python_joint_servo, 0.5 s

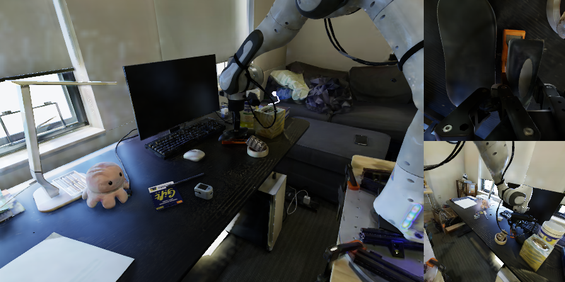R joints -20 42 -4 -98 6 141 -57, 618 -266 65, 1 0 -100, -52 85 0, 32. Camera 162 615 506, 51 -74 -44, -84 -54 -5
arm.servo_j([-0.349, 0.734, -0.063, -1.713, 0.104, 2.458, -1.000])
arm.gripper.move(0.032)

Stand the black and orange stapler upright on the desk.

arm.servo_j([-0.279, 0.495, -0.089, -1.830, 0.082, 2.334, -0.732])
arm.gripper.move(0.000)
